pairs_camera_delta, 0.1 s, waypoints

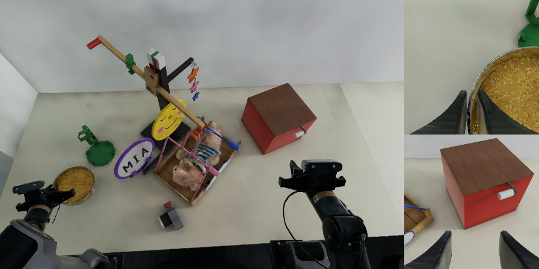R 281 87 662, -1 -48 88, 100 -1 1, 40. L -510 182 801, -27 -33 90, 95 -24 20, 8. Camera 895, 2 -48 -88

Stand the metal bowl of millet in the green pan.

R: position x=+0 y=+0 z=+0 rotation rx=+0.1 ry=+0.0 rz=+0.3 grip=-1 | L: position x=+18 y=-24 z=-2 rotation rx=+3.7 ry=+1.2 rz=+0.2 grip=-8
